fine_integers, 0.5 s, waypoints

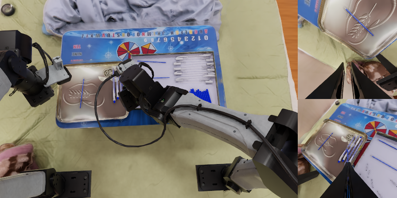R 284 50 79, 46 47 -75, 56 -81 -16, 2. L 278 301 89, 11 8 -99, -82 -56 -13, 18. Camera 51 3 715, 30 -4 -95, -5 -100 3
28394,5023,7893,-25550,-7174,-8609,152,27778,30054,8917,-26730,14055,-935,1798

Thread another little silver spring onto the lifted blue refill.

28722,16681,5959,-27970,-202,-1070,0,27290,36163,8860,-29367,11270,80,1884
